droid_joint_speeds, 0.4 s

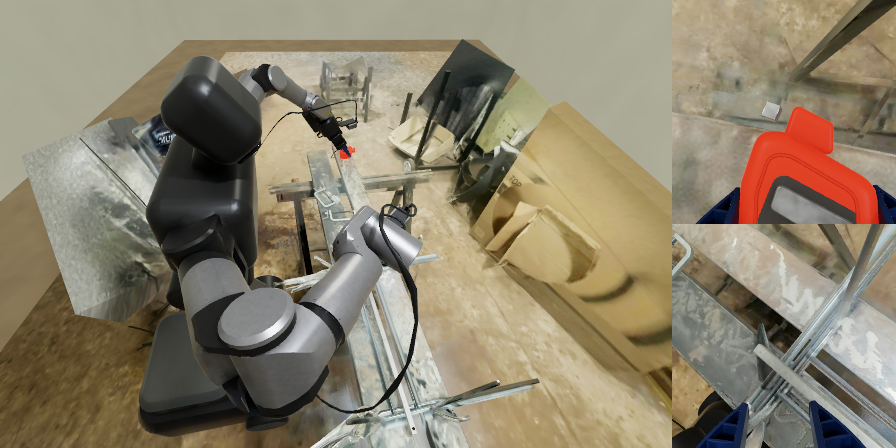R joints -110 -91 96 -118 56 -47 93, 372 -125 214, 22 53 -82, 64 -71 -29, 31. L joints 84 134 39 -69 -25 -20 -65, 454 584 46, 49 11 -87, 22 -97 0, 65. Camera 181 -560 831, 13 65 -74, 98 -19 0

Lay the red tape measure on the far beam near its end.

[0.00, 0.00, 0.00, 0.00, 0.00, 0.00, 0.00, 0.68, 0.17, 0.04, 0.12, 0.06, 0.08, 0.04, 0.08, 0.76]
